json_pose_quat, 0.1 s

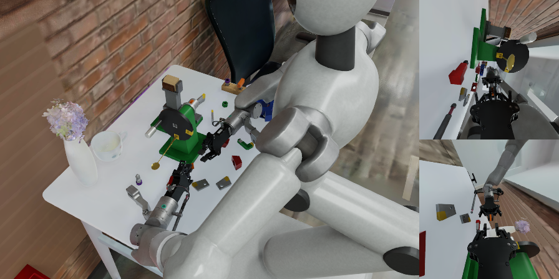R 303 51 90, 15 99 -5, 26 1 97, 24. L 320 120 86, 11 -99 -2, 25 0 97, 5. Camera -76 710 983, 32 -60 -73, -88 -47 0
{"right": {"position": [0.303, 0.051, 0.090], "rotation": [0.037, -0.144, -0.709, -0.689], "gripper": 0.024}, "left": {"position": [0.320, 0.120, 0.086], "rotation": [0.697, 0.704, 0.127, -0.048], "gripper": 0.005}}

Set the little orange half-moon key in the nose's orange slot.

{"right": {"position": [0.304, 0.069, 0.091], "rotation": [0.037, -0.143, -0.705, -0.693]}, "left": {"position": [0.320, 0.119, 0.086], "gripper": 0.000}}
